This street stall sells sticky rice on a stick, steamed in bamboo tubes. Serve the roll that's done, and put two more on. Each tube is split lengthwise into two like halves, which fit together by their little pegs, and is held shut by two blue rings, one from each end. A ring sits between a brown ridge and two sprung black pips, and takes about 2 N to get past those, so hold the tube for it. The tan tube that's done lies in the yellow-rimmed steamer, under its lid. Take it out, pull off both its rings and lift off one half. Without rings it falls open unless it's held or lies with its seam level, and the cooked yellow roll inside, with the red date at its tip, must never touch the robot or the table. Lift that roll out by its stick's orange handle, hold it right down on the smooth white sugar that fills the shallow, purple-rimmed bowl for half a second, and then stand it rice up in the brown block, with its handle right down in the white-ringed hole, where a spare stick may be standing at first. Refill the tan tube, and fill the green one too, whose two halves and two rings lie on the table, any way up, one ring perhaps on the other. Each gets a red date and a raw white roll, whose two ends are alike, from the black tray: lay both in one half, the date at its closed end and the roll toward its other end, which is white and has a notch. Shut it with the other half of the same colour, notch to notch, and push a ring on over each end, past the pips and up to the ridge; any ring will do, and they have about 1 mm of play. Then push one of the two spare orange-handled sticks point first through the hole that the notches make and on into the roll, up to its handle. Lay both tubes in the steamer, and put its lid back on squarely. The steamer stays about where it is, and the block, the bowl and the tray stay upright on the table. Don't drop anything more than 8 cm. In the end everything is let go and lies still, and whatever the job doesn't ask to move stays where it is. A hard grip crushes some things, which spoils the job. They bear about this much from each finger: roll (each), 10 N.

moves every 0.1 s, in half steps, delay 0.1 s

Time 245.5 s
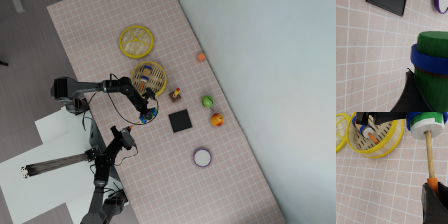C583 R453757256528572563550545426009 L478757270537576446540435436037

R503498504 L502500505
R503498504 L504500506
L504500506
L504500506
L504500506
L502500505
L503500504
hold
R500498500
R501498498
R503496499
R504496500
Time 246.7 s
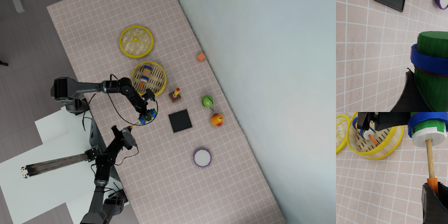C583 R453757256529572563550545426009 L478757270537576446540435436037

R509494505
R511492510
R514494512
R517494511 L496502498
R513494509 L496502498
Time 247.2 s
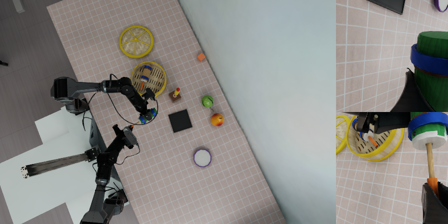C583 R455757258529572563551544426009 L478756270538575446540434436037

R510494507 L496502498
R505496503 L496502498
R504494502 L496502498
R502496501
R502496501
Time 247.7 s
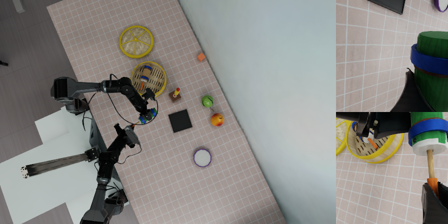C583 R456757258529572563551544426009 L478756270538575446540434436037

R502494501
R502496501
R502496501
R502496501
hold
R504496502
R505496503
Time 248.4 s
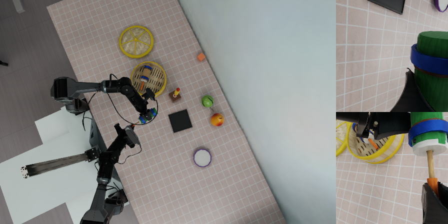C583 R457757259528572563550545426009 L478756270538575446540434436037

R512496508
R520494515
R527494518
R528494519
R527494518
